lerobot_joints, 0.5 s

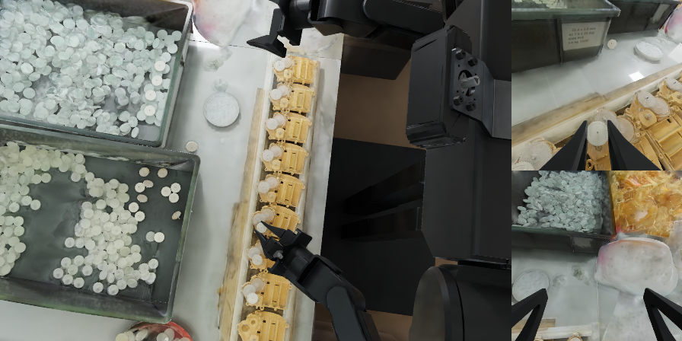R joints 28 13 -11 -128 -8 0 45, 399 -302 187, 83 -11 -55, -4 -99 14, 99. L joints -8 -41 -65 108 36 30 6, 331 105 53, 74 -50 -45, -48 -86 17, 20. Torso joints 0. Base. Camera 340 146 931, 3 -18 -98, -99 -14 0
{"right_j1.pos": 27.7, "right_j2.pos": 12.7, "right_j3.pos": -10.7, "right_j4.pos": -127.8, "right_j5.pos": -8.3, "right_j6.pos": -0.4, "right_j7.pos": 45.3, "right_grip.pos": 99, "left_j1.pos": -8.0, "left_j2.pos": -41.2, "left_j3.pos": -64.7, "left_j4.pos": 108.0, "left_j5.pos": 36.2, "left_j6.pos": 29.8, "left_j7.pos": 5.9, "left_grip.pos": 20, "t1.pos": 0.0, "forward.pos": 0.0, "left.pos": 0.0, "turn_left.pos": 0.0}

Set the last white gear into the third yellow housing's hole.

{"right_j1.pos": 27.7, "right_j2.pos": 12.7, "right_j3.pos": -10.7, "right_j4.pos": -127.8, "right_j5.pos": -8.3, "right_j6.pos": -0.4, "right_j7.pos": 45.3, "right_grip.pos": 99, "left_j1.pos": -7.8, "left_j2.pos": -40.5, "left_j3.pos": -64.8, "left_j4.pos": 107.1, "left_j5.pos": 36.1, "left_j6.pos": 29.6, "left_j7.pos": 6.1, "left_grip.pos": 15, "t1.pos": 0.0, "forward.pos": 0.0, "left.pos": 0.0, "turn_left.pos": 0.0}
